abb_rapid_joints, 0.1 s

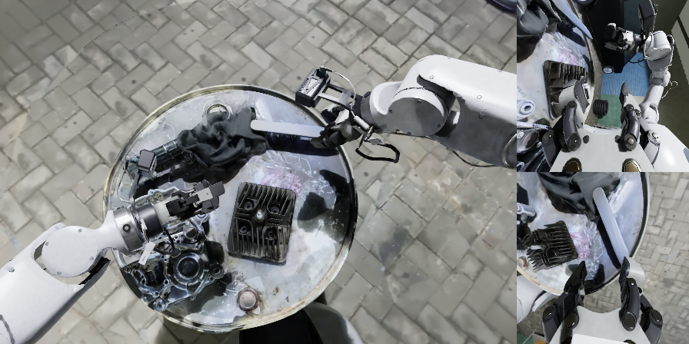R joints 46 -43 -52 -93 27 -11 41, 505 -222 124, 30 39 -87, 63 -76 -13, 60. L joints 165 43 -146 -95 -74 -27 -27, 443 24 165, 15 -96 -22, -15 -24 96, 57. Camera 277 -7 765, 28 -9 -96, -32 -95 -1
T_ROB_R: MoveAbsJ [46.1,-42.7,-52.4,-93.0,27.4,-10.7,41.2], vmax, fine, tool0;
T_ROB_R: g_MoveTo 59.7;
T_ROB_L: MoveAbsJ [165.1,43.1,-146.2,-95.3,-73.8,-26.8,-27.1], vmax, fine, tool0;
T_ROB_L: g_MoveTo 56.8;

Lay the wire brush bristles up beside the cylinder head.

T_ROB_R: MoveAbsJ [42.6,-45.7,-51.6,-85.9,21.9,-21.8,39.2], vmax, fine, tool0;
T_ROB_R: g_MoveTo 60.5;
T_ROB_L: MoveAbsJ [165.0,43.9,-140.6,-97.7,-80.1,-34.6,-22.0], vmax, fine, tool0;
T_ROB_L: g_MoveTo 58.0;
